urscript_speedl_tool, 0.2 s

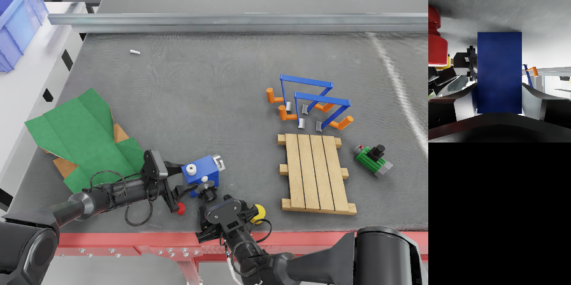R 2 699 280, -39 44 81, -90 0 -44, 54. L -72 672 352, 85 32 41, -43 0 90, 54. Camera 746, 0 82 57, 100 1 0

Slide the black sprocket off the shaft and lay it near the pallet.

speedl(in_tool([-0.007, 0.000, 0.060, 0.01, -0.01, 0.01]), a=5) # right
rq_move(86) # right
speedl(in_tool([0.000, 0.000, 0.000, 0.00, 0.00, 0.00]), a=5) # left
rq_move(214) # left
